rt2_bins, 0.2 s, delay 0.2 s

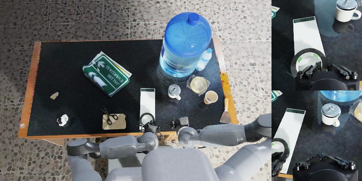R 373 -191 98, 51 5 -86, 12 -99 2, 0. L 376 -69 35, 59 -16 -79, -26 -97 0, 16. Camera 71 51 1381, 36 -1 -93, -3 -100 0

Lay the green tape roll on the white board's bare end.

0 128 128 128 128 128 128 255 128 128 123 128 128 128 255
